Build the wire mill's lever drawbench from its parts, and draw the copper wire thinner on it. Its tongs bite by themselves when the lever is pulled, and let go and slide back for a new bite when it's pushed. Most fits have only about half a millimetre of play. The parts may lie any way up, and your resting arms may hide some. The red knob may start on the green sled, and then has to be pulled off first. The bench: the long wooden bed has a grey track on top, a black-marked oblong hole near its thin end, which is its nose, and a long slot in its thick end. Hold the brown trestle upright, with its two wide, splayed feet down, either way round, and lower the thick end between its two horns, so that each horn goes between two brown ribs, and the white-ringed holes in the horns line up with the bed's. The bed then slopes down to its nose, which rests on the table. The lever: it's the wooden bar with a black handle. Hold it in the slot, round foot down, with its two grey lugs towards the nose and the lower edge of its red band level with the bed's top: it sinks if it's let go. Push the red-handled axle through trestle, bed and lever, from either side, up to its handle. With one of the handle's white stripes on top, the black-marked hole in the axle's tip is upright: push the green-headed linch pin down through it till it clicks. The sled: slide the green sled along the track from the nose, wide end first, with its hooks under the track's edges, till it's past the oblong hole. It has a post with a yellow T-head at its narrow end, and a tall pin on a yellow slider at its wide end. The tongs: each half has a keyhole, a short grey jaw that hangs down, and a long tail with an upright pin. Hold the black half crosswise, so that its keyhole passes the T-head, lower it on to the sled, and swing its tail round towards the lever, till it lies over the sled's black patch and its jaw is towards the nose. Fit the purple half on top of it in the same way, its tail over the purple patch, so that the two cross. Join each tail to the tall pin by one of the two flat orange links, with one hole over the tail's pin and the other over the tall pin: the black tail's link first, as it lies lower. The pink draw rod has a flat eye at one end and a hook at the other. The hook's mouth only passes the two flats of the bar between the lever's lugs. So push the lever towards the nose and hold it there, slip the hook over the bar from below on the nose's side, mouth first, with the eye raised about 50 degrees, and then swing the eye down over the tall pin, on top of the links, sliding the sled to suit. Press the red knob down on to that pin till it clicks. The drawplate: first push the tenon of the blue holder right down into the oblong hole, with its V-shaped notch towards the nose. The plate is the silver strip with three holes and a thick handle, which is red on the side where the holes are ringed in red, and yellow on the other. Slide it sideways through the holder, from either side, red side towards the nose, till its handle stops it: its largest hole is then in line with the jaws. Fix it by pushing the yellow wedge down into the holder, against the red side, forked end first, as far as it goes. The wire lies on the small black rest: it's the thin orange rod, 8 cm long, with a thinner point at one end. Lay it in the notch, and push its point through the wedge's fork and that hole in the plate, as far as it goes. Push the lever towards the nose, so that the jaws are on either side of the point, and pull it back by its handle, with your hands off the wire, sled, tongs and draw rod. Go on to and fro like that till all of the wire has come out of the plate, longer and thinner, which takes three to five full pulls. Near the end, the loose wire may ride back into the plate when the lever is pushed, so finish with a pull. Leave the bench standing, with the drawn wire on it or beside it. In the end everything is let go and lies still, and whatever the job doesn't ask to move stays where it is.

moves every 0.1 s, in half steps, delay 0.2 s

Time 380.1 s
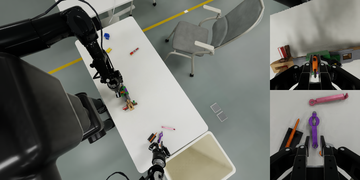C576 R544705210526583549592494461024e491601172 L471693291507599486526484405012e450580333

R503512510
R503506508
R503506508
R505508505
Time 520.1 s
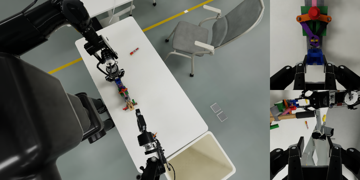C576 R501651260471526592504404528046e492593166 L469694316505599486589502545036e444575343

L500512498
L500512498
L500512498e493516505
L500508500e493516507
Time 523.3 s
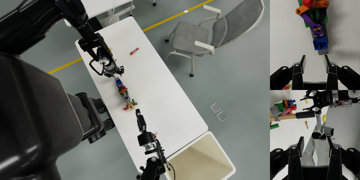C576 R501651260471526592504404528046e492593166 L470690323515599497596486525046e442570345

L517502558523528490500
L519504560525528488500
L519508562525526490500
L518512564525526492500
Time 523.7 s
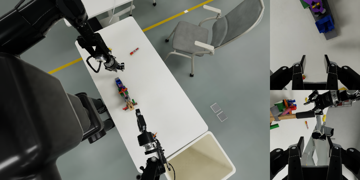C576 R501651260471526592504404528046e492593166 L473690335525596510597475498046e444569343

L520516566527526492500
L518520566527526494500
L518522564528526496500
L520522564528526496500
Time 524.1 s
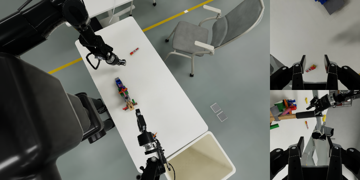C576 R501651260471526592504404528046e492593166 L477692347533592521593471478046e445572342

L519524560528524496500e495546497
L519526560528524498500e491552497
L517530558528522498500
L518528554528520498500
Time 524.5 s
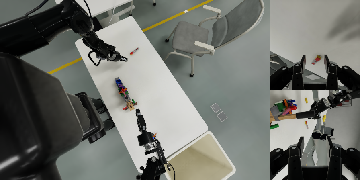C576 R501651260471526592504404528046e492593166 L481696360542585532586475455046e446580340

L510520527518514499500
L509516521516512502500
L512516526518512501500
L514516526518512499500e486538498
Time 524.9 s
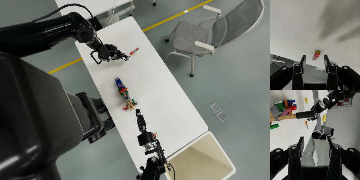C576 R501651260471526592504404528046e492593166 L484701371548578541578485439046e444590338

L508514515512508500500e484528504
L502510516510504500500
L504508516510506500500
L508508511510506500500
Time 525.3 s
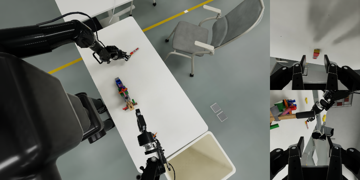C576 R501651260471526592504404528046e492593166 L487704376551573546573492432046e442597336

L507508509510506500500
L507508509510506500500
L505510509510506500500
L505508505506504501500e484518504
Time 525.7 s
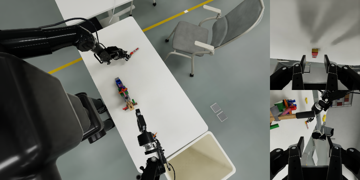C576 R501651260471526592504404528046e492593166 L488705378552570548570497429046e441600335

L500506502e489508508
L497500509
L499498504
hold
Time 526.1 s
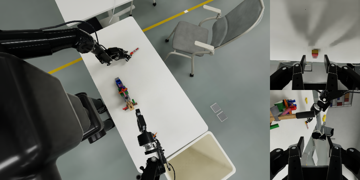C576 R501651260471526592504404528046e492593166 L489706379553568550568500427046e439604335

hold
hold
hold
L505504503500500498484
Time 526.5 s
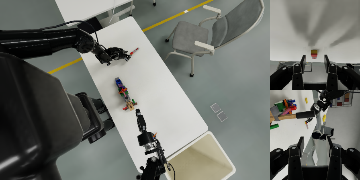C576 R501651260471526592504404528046e492593166 L488706379553568550568500427046e439604335

L507510505500500500484
L502514502500500502489
L502512500
L505512503
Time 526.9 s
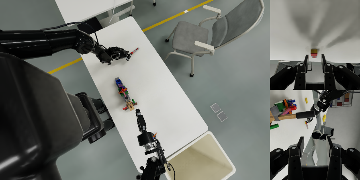C576 R501651260471526592504404528046e492593166 L490707381553568550568500427032e438605334

L505510503
L502510502e482516503
L502512502e480520501
L500512510
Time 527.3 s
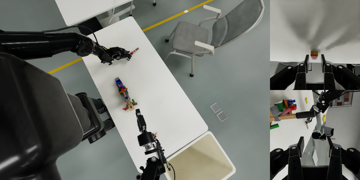C576 R501651260471526592504404528046e492593166 L491708381554568550568500427031e436608333

L501514508
L505510503
L504506501500500498500
hold
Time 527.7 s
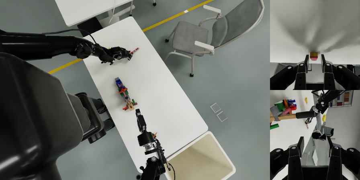C576 R501651260471526592504404528046e492593166 L492710383553568551568501427031e433613332

L497504496
L497504496
hold
hold
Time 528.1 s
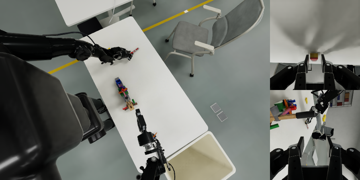C576 R501651260471526592504404528046e492593166 L493710383554567551568500427031e432615331

L498504498
L498502498498502500477
L500500498500502500477
L501498504500500500486
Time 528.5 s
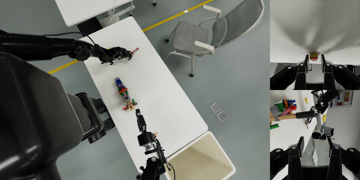C576 R501651260471526592504404528046e492593166 L493711383554568550568500427027e431615331

L502498502500500500491
L500502498500500500491
L500502498500500500491
hold
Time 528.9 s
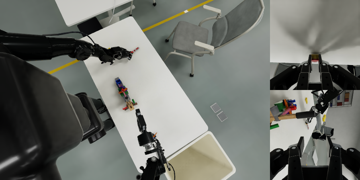C576 R501651260471526592504404528046e492593166 L493710383554568550568500427018e431615331

hold
hold
hold
R502488512500500498473 L500482500
R504474524500500498473 L498464500
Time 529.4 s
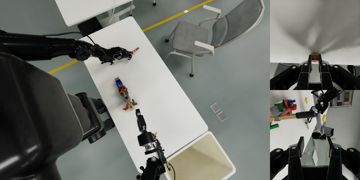C576 R501651260471526592504404528046e492593166 L493711383554567550568500427018e431615331

R506454540500500498483 L506440501498508500490
R507446547 L510432497496516501490
R506440556e509492509 L508422485494526503490
R505442560e512494514 L506414473492534503490
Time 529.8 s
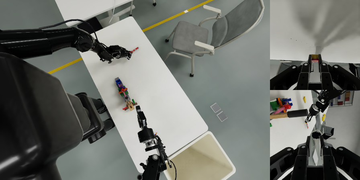C576 R502645266472527592504404529020e494591167 L492704381555569546565499424018e437602338

R498456555502498498500 L508416471492532501490e498400543
R495468547 L506422471494526499490e491414536
R498476539 L502432475496520499490
R497480535 L503436469496520499490
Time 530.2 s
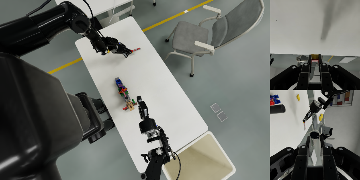C576 R503636277472527592503404529020e496590170 L492690374562573528546496411018e440583345

R497486533 L505434463496522499490
R495488533 L504434461496524499490
R495492521 L505456479498514498490e484460513
R496492515 L505458477497514496490e478464515
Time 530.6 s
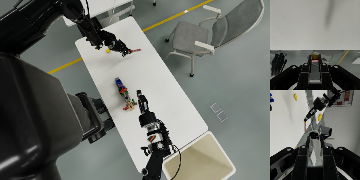C576 R502633284472527592502404529020e498590173 L491678366565574515531492405018e439570348

R498494514 L499450464495518497490
R497492519 L502440457495522497490
R496496513 L506458475497514496490
R497498509 L504460473497512496490
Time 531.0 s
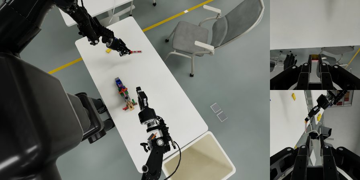C576 R502632287472527592502404529020e499591175 L491671360567574506520490403018e437563350

R497498507 L500454458495518497490e471460510
R499498506 L504442449495524495490e465456511
R499498504 L504460475497512496490
L504462471497512496490
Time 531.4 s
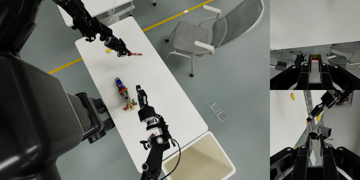C576 R502631289472527592502404529020e499591176 L491662351568573495507487401018e434555350

L501456453495520497490
L502448445495524495490e469468507
L503466469497514496490e470482513
L506466471495512495490
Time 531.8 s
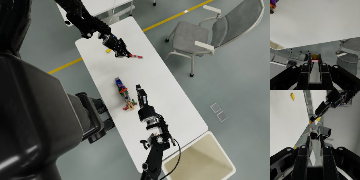C576 R502631289472527592502404529020e500591176 L491653342568571482492483402018e430548350

L503460453495520493490
L505454441495522491490
L507456440495524491490
L509458436493526491490e479494507
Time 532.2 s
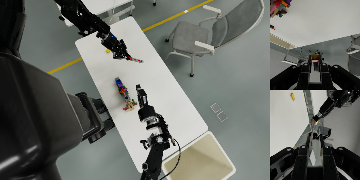C576 R502631289472527592502404529020e500591176 L491647335567569473481481404018e426545351

L508464446495522491490e477498511
L508470448492522489490
L507474438492526489490
L509480452495520491490
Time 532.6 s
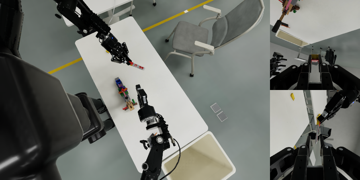C576 R502631289472527592502404529020e500591176 L492639322566563459463479409018e423543351

L509488454495520491490e500518510
L511490454495520491490e500528514
L507496463493516493490
L505498477495510495490
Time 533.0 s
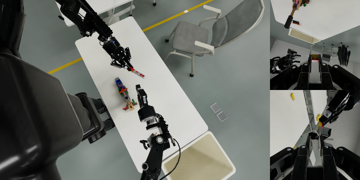C576 R502631289472527592502404529020e500591176 L494634310561555444445478419018e424545352

L507502479497510494490
L507502479497512494490e502528512
L507504479497510494490e496532515
L504506489495506497490
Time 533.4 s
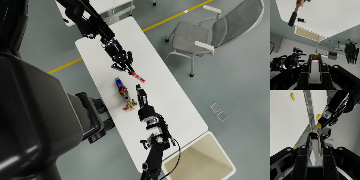C576 R502631289472527592502404529020e500591176 L495634306559551438439478424018e425548353

L502506490497506496490
L504502487497506496490
L506502485497506496490
L506502487497506496490e496526511
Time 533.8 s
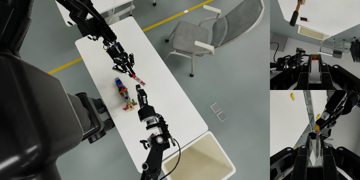C576 R502631289472527592502404529020e500591176 L496634302556548433433479429018e426554355

L503500491e492522511
hold
hold
hold
